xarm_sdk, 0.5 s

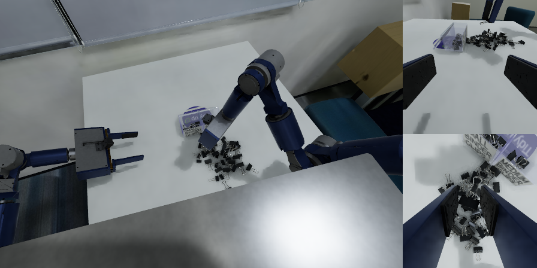R 427 -126 96, 20 17 -96, 64 -76 1, 27. L 464 124 85, 11 -93 -35, -99 -12 0, 86. Base. Head -14 58. Camera 117 -14 655, 51 -13 -85, -24 -97 0
right.set_servo_cartesian([426.6, -125.8, 95.9, 179.7, -15.2, 40.2])
right.set_gripper_position(262)
left.set_servo_cartesian([463.8, 124.0, 85.5, -179.5, -69.4, -83.5])
left.set_gripper_position(850)
base.move(0.0, 0.0, 0.0)
head.move(-14.0, 58.0)

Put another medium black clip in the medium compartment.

right.set_servo_cartesian([455.2, -135.1, 95.7, 179.6, -11.4, 35.3])
right.set_gripper_position(139)
left.set_servo_cartesian([464.0, 124.2, 85.3, -179.6, -69.3, -83.4])
head.move(-14.0, 57.9)
